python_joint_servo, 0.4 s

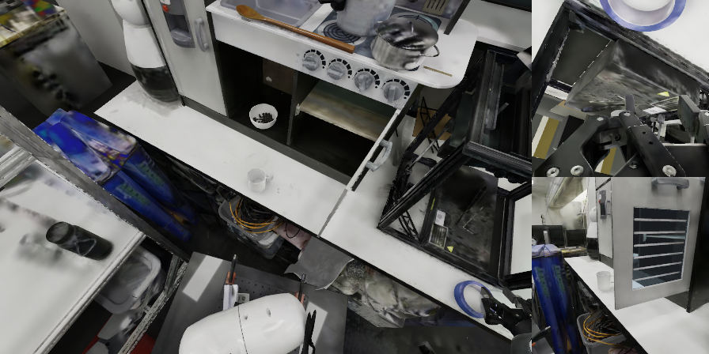R joints 32 -60 -102 -115 -16 140 -93, 252 -597 150, 75 1 -66, -22 95 -24, 44. Camera 30 -37 857, 50 14 -86, 26 -97 0
arm.servo_j([0.558, -1.051, -1.783, -2.013, -0.271, 2.444, -1.619])
arm.gripper.move(0.044)

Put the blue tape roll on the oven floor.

arm.servo_j([0.713, -1.058, -1.925, -1.867, -0.256, 2.484, -1.482])
